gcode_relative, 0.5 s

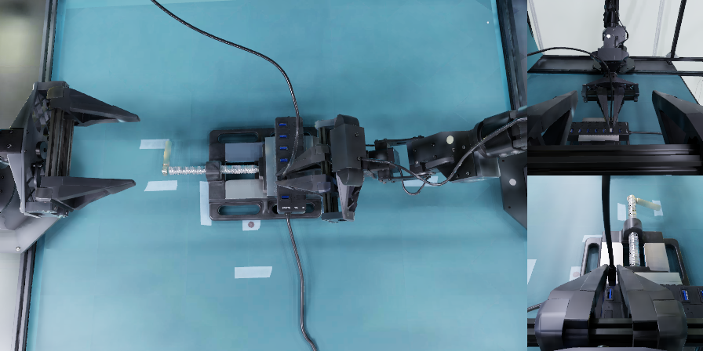R 5 -13 95, -3 91 -41, 100 3 -1, 7. L -2 177 296, 0 -100 -4, -100 0 2, 70. Camera -149 -3 799, 22 4 -98, -1 -100 -4

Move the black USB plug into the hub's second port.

T1 G91 G1 X-0.3 Y-0.6 Z-1.0 A0.0 B0.0 C0.0 S0.0
